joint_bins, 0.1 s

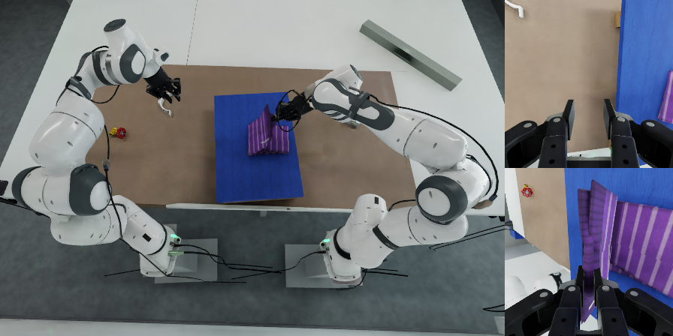R joints 75 -25 -49 -134 31 131 3, 426 -88 257, -6 71 -70, 7 -70 -72, 12. L joints -40 -17 29 -116 -7 104 -12, 485 314 292, 0 -26 -97, 8 -96 26, 34. Camera -197 -1 1182, 40 0 -92, 2 -100 1

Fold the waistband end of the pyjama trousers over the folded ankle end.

130 126 121 125 132 128 120 0 128 128 128 128 128 128 128 98
